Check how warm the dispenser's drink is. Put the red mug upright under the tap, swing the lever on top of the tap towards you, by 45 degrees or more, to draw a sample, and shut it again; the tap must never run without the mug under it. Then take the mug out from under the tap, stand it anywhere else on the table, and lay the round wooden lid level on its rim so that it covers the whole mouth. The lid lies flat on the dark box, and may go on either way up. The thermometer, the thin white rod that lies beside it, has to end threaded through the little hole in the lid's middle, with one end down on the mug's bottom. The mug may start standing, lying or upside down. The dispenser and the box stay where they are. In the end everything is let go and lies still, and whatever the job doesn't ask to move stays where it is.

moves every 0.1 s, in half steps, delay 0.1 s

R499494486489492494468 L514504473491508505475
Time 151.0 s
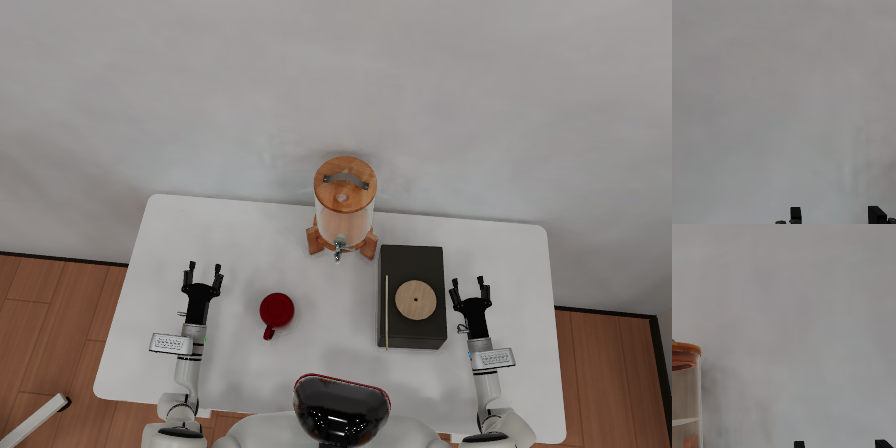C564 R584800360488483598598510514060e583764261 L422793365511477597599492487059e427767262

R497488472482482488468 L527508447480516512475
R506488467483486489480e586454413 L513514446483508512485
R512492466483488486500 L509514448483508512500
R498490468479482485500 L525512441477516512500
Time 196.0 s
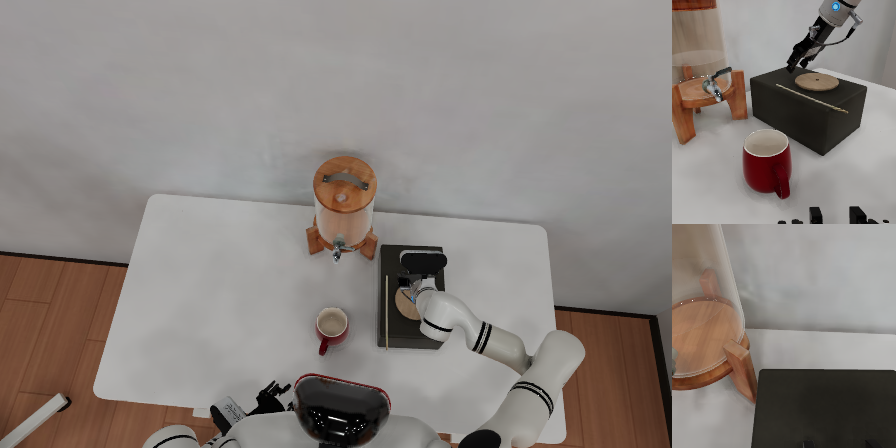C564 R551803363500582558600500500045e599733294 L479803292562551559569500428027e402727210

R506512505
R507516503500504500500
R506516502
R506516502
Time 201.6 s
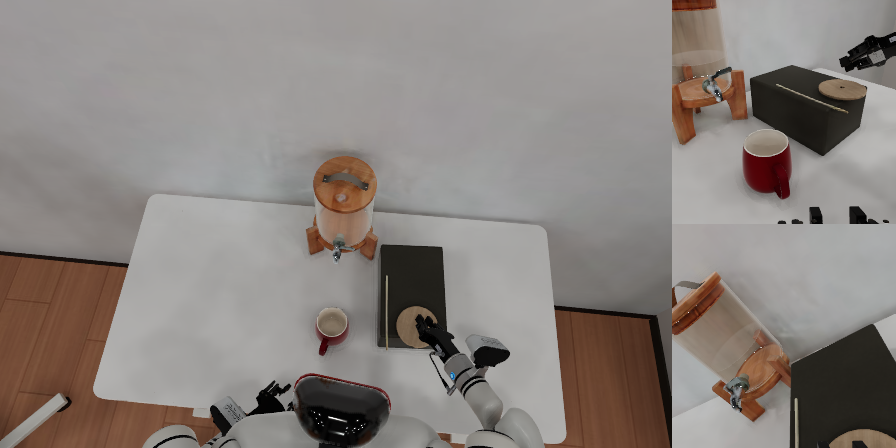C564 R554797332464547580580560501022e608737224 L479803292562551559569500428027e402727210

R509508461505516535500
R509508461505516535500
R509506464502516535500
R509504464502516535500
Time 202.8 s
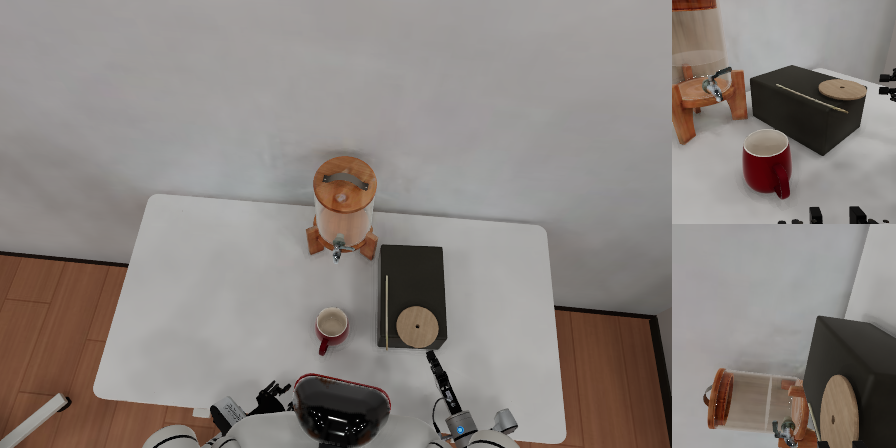C564 R558804314468512594516598493022e583748210 L479803292562551559569500428027e402727210

R499514504504504514500
R499514504503502513500
R499512504502502510500
R499512504502504510500
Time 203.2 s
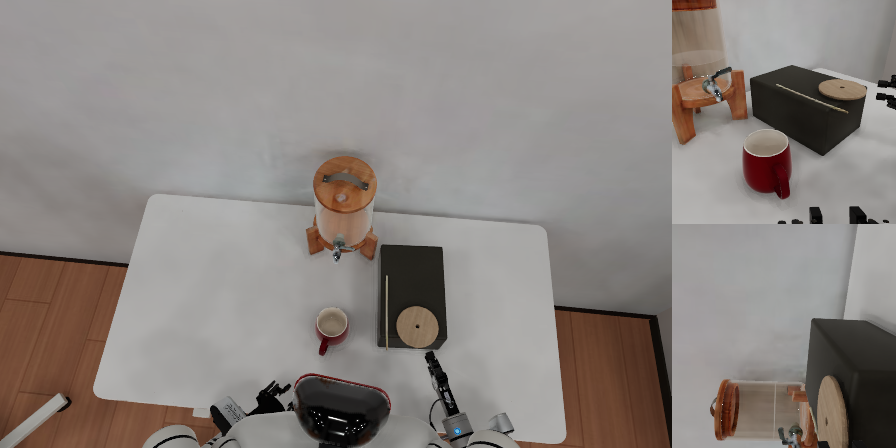C564 R558807314470506595507600495022e581753214 L479803292562551559569500428027e402727210

R499512504503504513500
R497508503504502508500
hold
hold
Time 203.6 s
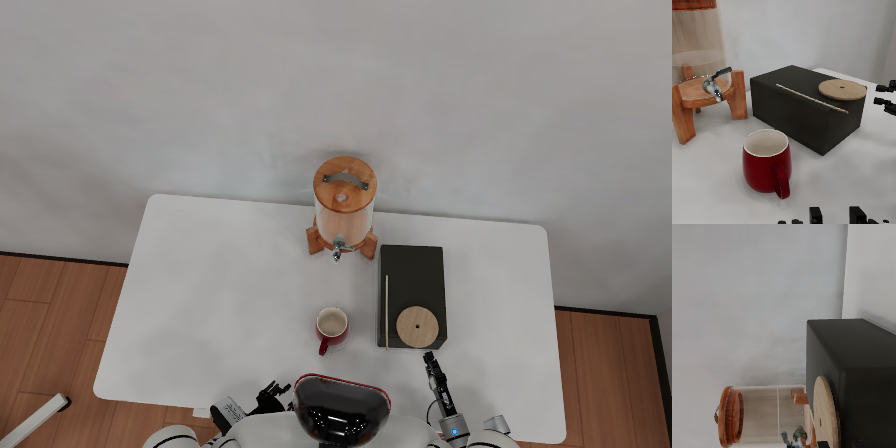C564 R557809315471503596500600497022e579757218 L479803292562551559569500428027e402727210

hold
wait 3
R500502510
R496502517
R494504521
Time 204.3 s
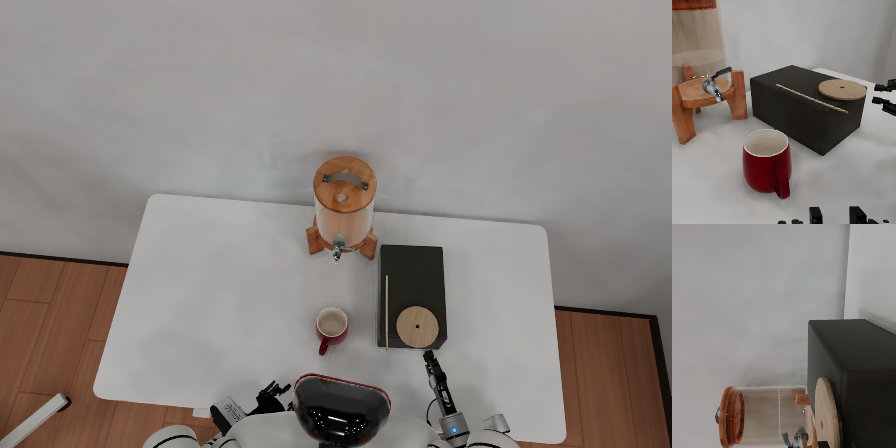C564 R557809316472503596500600497022e579757219 L479803292562551559569500428027e402727210

R493502518
R496500512
R496500512
R496500515
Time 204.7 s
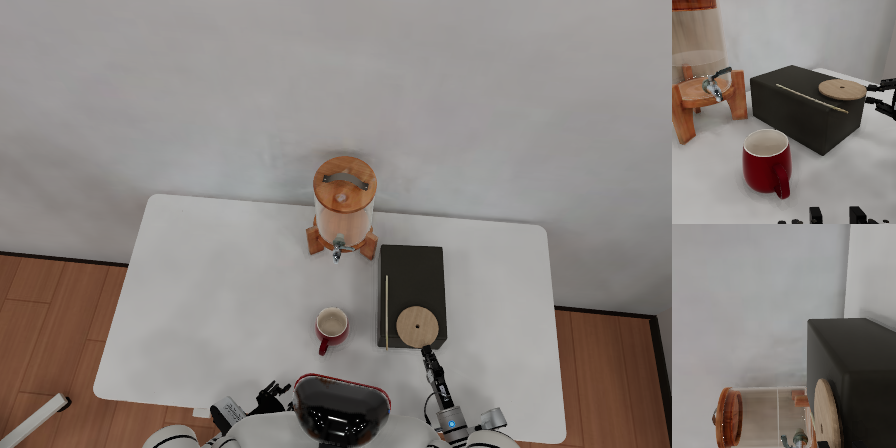C564 R556810319471503596501600497022e579758220 L479803292562551559569500428027e402727210

R495500516
R497500510
R499498504
hold
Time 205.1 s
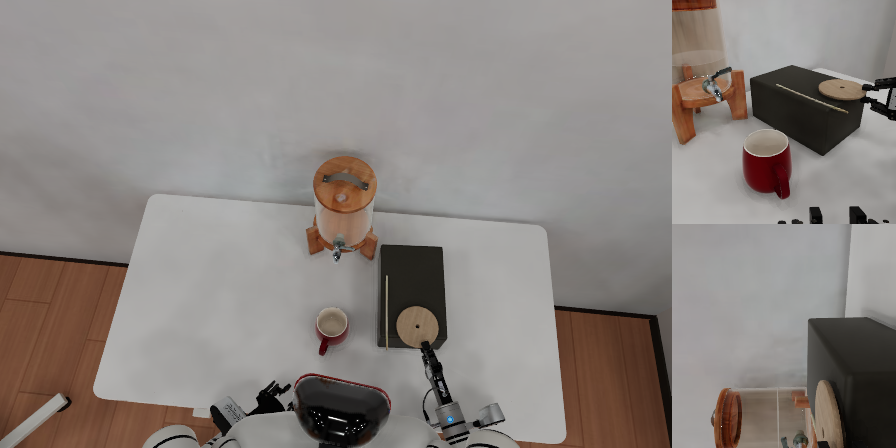C564 R555810321471503596500600497022e579759221 L479803292562551559569500428027e402727210

R500500500498500499478
R500502500498500499478
R500502497500500500490
R498502499500500500495
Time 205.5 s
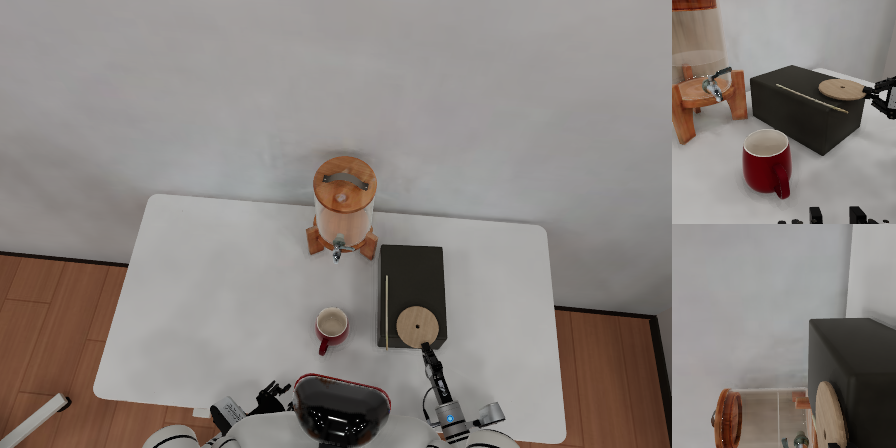C564 R556809321472503596501600497006e579758221 L479803292562551559569500428027e402727210

R499502502500500500495
R499500502500500500495
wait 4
R489478494500498500495
R479454488500496500495
R458464482500490500495
